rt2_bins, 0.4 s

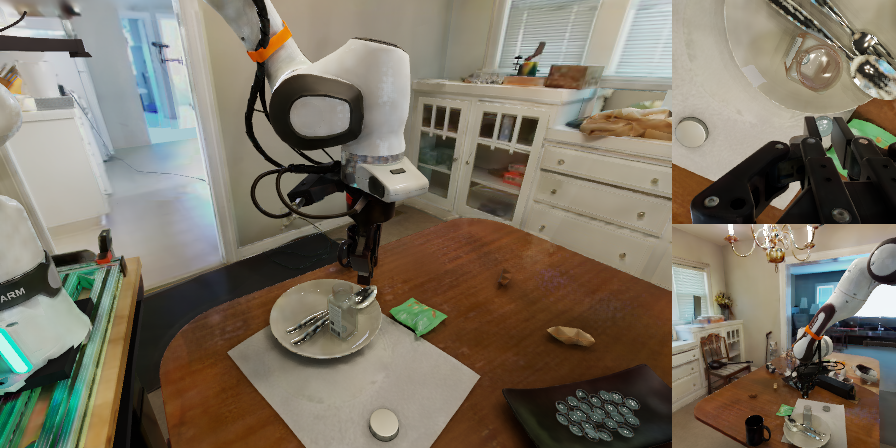R 505 -123 152, -2 3 -100, 65 76 0, 17. Camera 285 -527 485, 34 82 -46, 92 -39 -2

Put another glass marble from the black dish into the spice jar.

0 121 137 120 128 128 130 254
